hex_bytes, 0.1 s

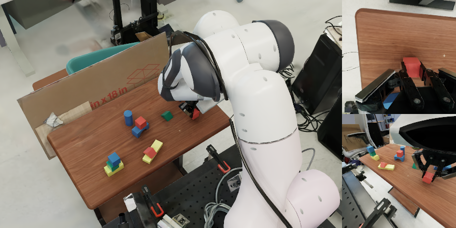R 86 1113 819, -1 100 2, -77 1 -64, 29. Camera 1146, 0 81 59, 100 0 0

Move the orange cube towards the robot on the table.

8007FC806800800800FFF
